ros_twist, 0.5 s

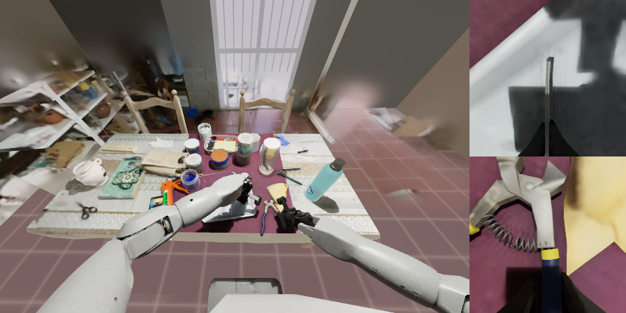R 441 -185 18, 45 21 -87, 42 -91 0, 19. L 528 23 21, 1 1 -100, -88 48 0, 3. Base. Camera 159 61 827, 66 1 -75, 0 -100 -1

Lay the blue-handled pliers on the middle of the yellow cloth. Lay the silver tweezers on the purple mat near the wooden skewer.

right_twist: {linear: {x: 0.022, y: -0.010, z: 0.086}, angular: {x: -0.04, y: 0.00, z: -0.01}}
right_gripper: {position: 0.000}
left_twist: {linear: {x: 0.019, y: 0.015, z: 0.098}, angular: {x: -0.01, y: -0.01, z: -0.01}}
left_gripper: {position: 0.000}
cmd_vel: {linear: {x: 0.000, y: 0.000}, angular: {z: 0.000}}
